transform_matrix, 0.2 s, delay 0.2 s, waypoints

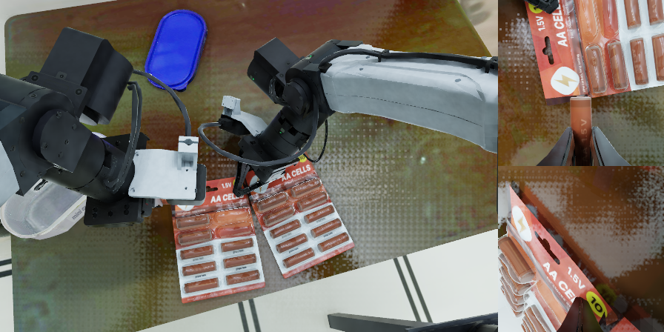R 280 9 13, -39 60 -70, 36 -60 -71, 0. L 259 130 92, -2 -31 -95, -99 12 -1, 13. Camera 118 51 547, 34 -11 -93, -15 -99 6
right matrix: 0.846 0.361 -0.392 0.280 0.532 -0.600 0.598 0.009 -0.019 -0.714 -0.700 0.013; gripper: 0.000
left matrix: -0.114 -0.993 -0.023 0.259 -0.944 0.116 -0.310 0.130 0.311 -0.013 -0.950 0.092; gripper: 0.013

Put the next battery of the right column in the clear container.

right matrix: 0.849 0.361 -0.385 0.277 0.523 -0.674 0.522 -0.006 -0.071 -0.645 -0.761 -0.013
left matrix: -0.178 -0.983 -0.041 0.279 -0.952 0.183 -0.245 0.191 0.249 -0.005 -0.969 0.098; gripper: 0.008
